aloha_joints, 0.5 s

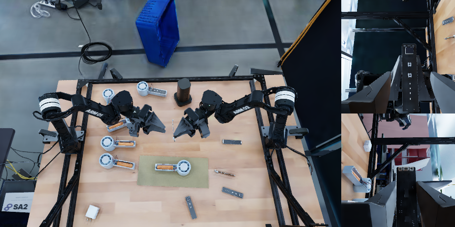R joints -16 108 43 65 -57 -90, -5 -11 190, -63 78 -1, 0 1 100, 20. L joints 22 101 34 67 53 90, 20 42 193, -51 -86 0, 0 0 -100, 40. Camera -307 14 1035, 42 -1 -91, -2 -100 0
[0.387, 1.755, 0.590, 1.177, 0.920, 1.564, 0.50, -0.283, 1.882, 0.758, 1.129, -0.993, -1.568, 0.25]

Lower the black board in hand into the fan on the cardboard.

[0.385, 1.783, 0.630, 1.159, 0.917, 1.570, 0.50, -0.284, 1.883, 0.758, 1.129, -0.994, -1.568, 0.05]
